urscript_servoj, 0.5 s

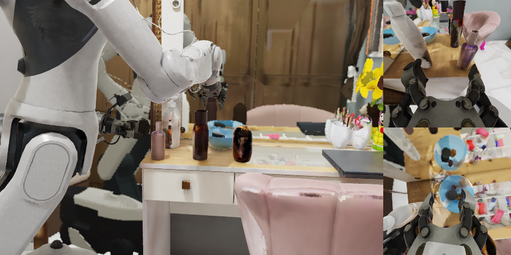R joints -43 -82 37 -81 -56 -2 55, 498 110 161, 43 58 -70, 80 -60 0, 63. L joints 98 -46 -27 -99 61 30 38, 232 100 75, 86 -49 -14, -50 -87 -1, 100. Camera -98 -1087 345, 38 90 -20, 92 -39 1
servoj([-0.7447, -1.4335, 0.6454, -1.4069, -0.9700, -0.0435, 0.9573]) # right
rq_move(122) # right
servoj([1.7178, -0.8017, -0.4761, -1.7260, 1.0710, 0.5186, 0.6587]) # left
rq_move(43) # left

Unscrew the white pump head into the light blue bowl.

servoj([-0.8124, -1.3898, 0.6692, -1.6916, -1.0012, 0.0680, 1.1557]) # right
rq_move(120) # right
servoj([1.7474, -0.8748, -0.5232, -1.6408, 1.0146, 0.5520, 0.7560]) # left
rq_move(40) # left
